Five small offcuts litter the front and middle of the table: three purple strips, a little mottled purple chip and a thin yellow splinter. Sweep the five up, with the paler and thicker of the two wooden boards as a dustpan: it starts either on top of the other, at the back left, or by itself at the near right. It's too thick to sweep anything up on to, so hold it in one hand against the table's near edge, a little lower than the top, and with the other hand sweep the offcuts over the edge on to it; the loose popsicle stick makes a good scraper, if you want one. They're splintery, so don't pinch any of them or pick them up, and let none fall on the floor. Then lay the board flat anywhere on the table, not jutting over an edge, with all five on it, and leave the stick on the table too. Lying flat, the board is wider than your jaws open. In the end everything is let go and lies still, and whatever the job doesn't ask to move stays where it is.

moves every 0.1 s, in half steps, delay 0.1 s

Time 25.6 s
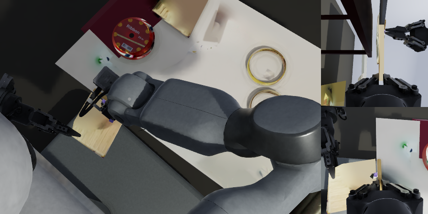C576 R469804331477595520560497580008e549673281 L452806311593500463500400500011e362720327

R471504456
R475502463e492498510
R482500471e491492514
R492492485
R500486497
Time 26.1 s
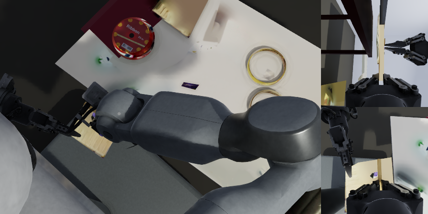C576 R464804323476595519560499580008e549673282 L452806311593500463500400500011e362720327

R528480513 L499500499
R550476522 L496500496
R571480533e520448493 L502500490
R576488531e517452492 L508500482
R574494528 L512500484
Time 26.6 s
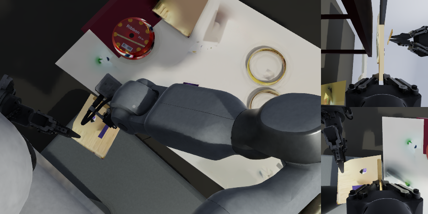C576 R472800326475595519559500581008e552666281 L452806310593500463500400500011e362720327

R572496526 L522500477
R574500528 L532500473
R574500528 L535498471
R574500528 L535498471
R574500528 L537498469
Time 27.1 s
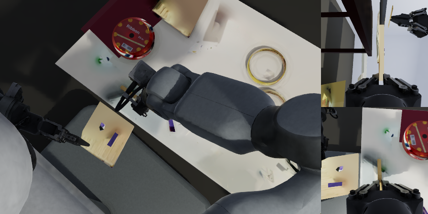C576 R488799333476595519559499581008e555659278 L458806304593501463500400499011e363721325

R576500528 L540498469
R576500528 L540498469
R576500528 L537498469
R572500526e512504481 L535498471
R571502525e512510481 L538498468
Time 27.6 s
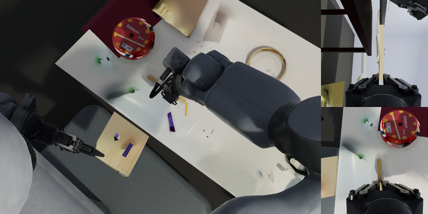C576 R506799339476595519559499581008e557656276 L467806298593501464500400499011e365723322

R565504524 L540498467499502499490
R558504523 L537498469
R550506517 L534500472
R539510510 L531502475
R529512506e503520492 L530498476
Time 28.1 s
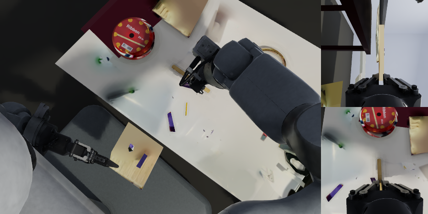C576 R520799345476595519559498580008e558657274 L476806291593500463500400500011e368726320

R518510502e505520490 L522498483
R514510504 L515498489e504506486
R513510502 L512500495e502504487
R510510502 L511500498
R507510502 L509502495
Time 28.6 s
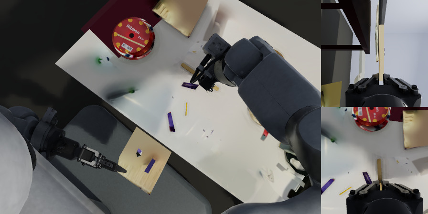C576 R525801347477595519560498580008e559659273 L480806289593500463500400500011e370727317

R506510500 L509502495
R504508499 L506502497
R503508497e503518492 L504500502
R504508499e503518492 L504502502
R504506499 L504502502
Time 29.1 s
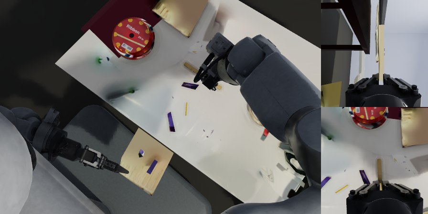C576 R527803348477595519559498581008e559661273 L481806288593500463500400500011e371728317

R503504497
hold
R497502497
R497502497
R497502497
R497502497
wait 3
R499502501
R499504501 L499498499
R499506499
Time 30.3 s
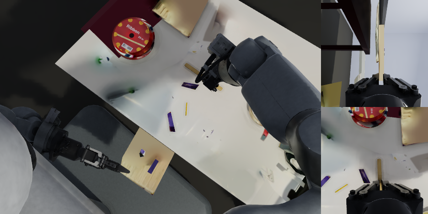C576 R527803347476595519560499580008e559662272 L482806288593500463500400500011e371728317

R497506497 L496498498
R491504490 L496500498
R485502481
R472502460 L499498501
R466502447 L500498503
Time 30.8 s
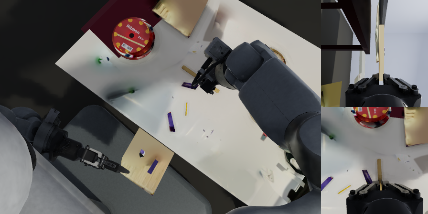C576 R524804344476595520560498580008e560663270 L482806288593500463500400500011e371728317

R458502436e519502464
R458502433e519504464
R468502453
R468502453
R466502447
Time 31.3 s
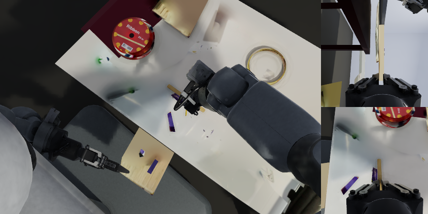C576 R516804333476595520559498580008e563663264 L482806288593500463500400500011e371728317

R454502434
R454502434
R455502433
R455502433
R456504437e502500493
